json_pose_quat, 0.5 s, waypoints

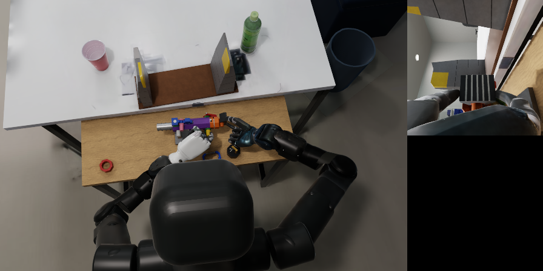R 450 -130 68, 79 62 -3, -1 -5 -100, 43, tips -19 91 158, -25 154 173, -25 101 110, -42 106 103, -57 111 98. L 409 -59 65, 69 -49 -53, -6 -77 63, 15, tips 6 97 163, 3 129 177, 26 102 112, 42 102 104, 58 110 101. Camera 7 -12 1219, 32 -2 -95, -11 -99 -1
{"right": {"position": [0.450, -0.130, 0.068], "rotation": [0.621, -0.651, 0.303, -0.313], "gripper": 0.043, "thumb": [-0.019, 0.091, 0.158], "index": [-0.025, 0.154, 0.173], "middle": [-0.025, 0.101, 0.110], "ring": [-0.042, 0.106, 0.103], "little": [-0.057, 0.111, 0.098]}, "left": {"position": [0.409, -0.059, 0.065], "rotation": [0.324, 0.870, 0.097, 0.360], "gripper": 0.015, "thumb": [0.006, 0.097, 0.163], "index": [0.003, 0.129, 0.177], "middle": [0.026, 0.102, 0.112], "ring": [0.042, 0.102, 0.104], "little": [0.058, 0.110, 0.101]}}

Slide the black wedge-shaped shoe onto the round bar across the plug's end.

{"right": {"position": [0.436, -0.128, 0.067], "rotation": [0.616, -0.661, 0.304, -0.300], "gripper": 0.000, "index": [-0.025, 0.155, 0.173]}, "left": {"position": [0.411, -0.058, 0.064], "rotation": [0.322, 0.870, 0.099, 0.359], "gripper": 0.000, "thumb": [0.007, 0.096, 0.164], "index": [0.003, 0.128, 0.176]}}
